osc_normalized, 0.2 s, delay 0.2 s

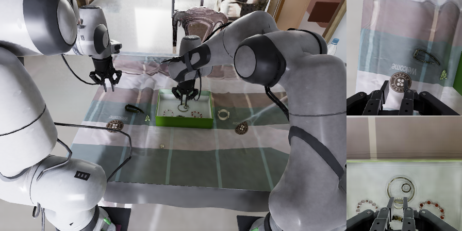R 610 0 53, 0 3 -100, 0 -100 -3, 19. L 538 345 179, 0 0 -100, 16 -99 0, 30. Camera -214 24 800, 70 2 -72, 6 -100 2

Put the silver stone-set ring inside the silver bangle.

[0.017, 0.015, -0.029, 0.001, -0.007, 0.004, 0.99, 0.000, 0.000, 0.000, 0.000, 0.000, 0.000, 0.32]
